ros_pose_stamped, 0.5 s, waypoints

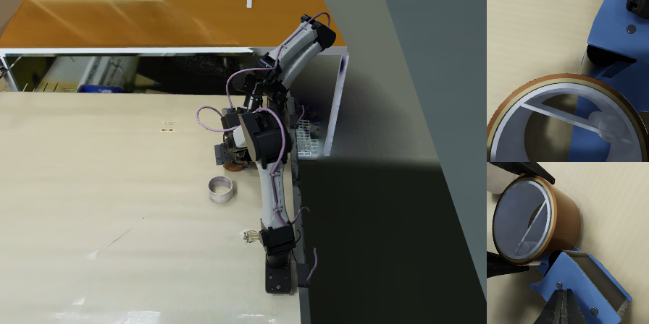R 117 -162 67, 24 63 -74, 42 -75 -51, 0. L 144 -75 38, 10 -55 -83, -98 -19 0, 86. Camera 64 978 1099, 3 -70 -72, -100 -4 0
right_pose: {position: {x: 0.1173, y: -0.1617, z: 0.0669}, orientation: {x: -0.918, y: -0.164, z: -0.187, w: 0.310}}
right_gripper: {position: 0.0000}
left_pose: {position: {x: 0.1445, y: -0.0754, z: 0.0378}, orientation: {x: 0.737, y: -0.610, z: 0.223, w: 0.188}}
left_gripper: {position: 0.0861}

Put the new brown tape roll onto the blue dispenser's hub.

right_pose: {position: {x: 0.1147, y: -0.1672, z: 0.0605}, orientation: {x: -0.925, y: -0.161, z: -0.179, w: 0.295}}
left_pose: {position: {x: 0.1445, y: -0.0755, z: 0.0377}, orientation: {x: 0.737, y: -0.610, z: 0.223, w: 0.187}}
left_gripper: {position: 0.0896}
